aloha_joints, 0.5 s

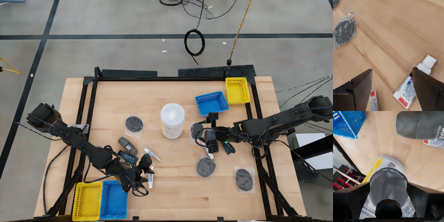R joints 12 69 32 -9 27 -11, 18 -142 110, 33 69 -64, -89 0 -46, 66. L joints -33 92 50 -6 -17 29, -184 93 97, -11 -69 -71, -61 61 -50, 42. Camera -280 15 1011, 41 0 -91, -1 -100 0
[-0.570, 1.601, 0.881, -0.109, -0.290, 0.504, 0.53, 0.201, 1.203, 0.555, -0.156, 0.472, -0.186, 0.82]

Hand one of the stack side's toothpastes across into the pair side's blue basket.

[-0.510, 1.966, 1.519, -0.911, -0.082, 0.878, 0.52, -0.331, 1.551, 1.095, -0.994, 0.232, -0.598, 0.31]
